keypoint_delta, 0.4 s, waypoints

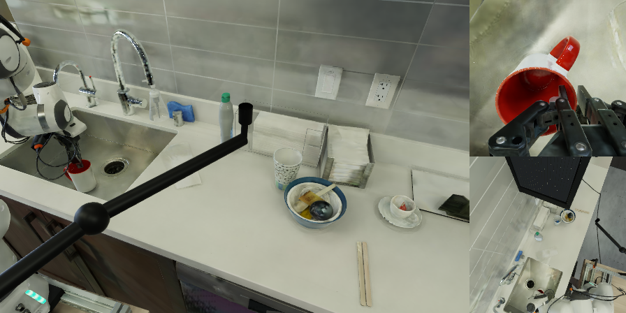R -630 802 900, 0 100 -2, -35 2 94, 16. Camera 722, -1 65 76, 100 1 0

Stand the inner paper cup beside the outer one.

R496502495508500482494499527
